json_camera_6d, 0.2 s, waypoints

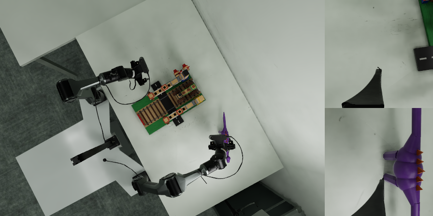R 356 194 1216, 34 -32 88, 92 -10 -39, 73. L -106 -206 1205, 46 -16 87, 39 92 -3, 77. Camera 1331, 0 -4 -100
{"right": {"position": [0.356, 0.194, 1.216], "rotation": [-0.217, -0.941, -0.259, 0.916, -0.104, -0.388], "gripper": 0.073}, "left": {"position": [-0.106, -0.206, 1.205], "rotation": [0.799, -0.355, -0.485, 0.390, 0.920, -0.031], "gripper": 0.077}}

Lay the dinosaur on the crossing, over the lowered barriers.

{"right": {"position": [0.364, 0.192, 1.217], "rotation": [-0.216, -0.937, -0.273, 0.910, -0.093, -0.404], "gripper": 0.073}, "left": {"position": [-0.106, -0.206, 1.205], "rotation": [0.799, -0.355, -0.485, 0.390, 0.920, -0.031], "gripper": 0.078}}
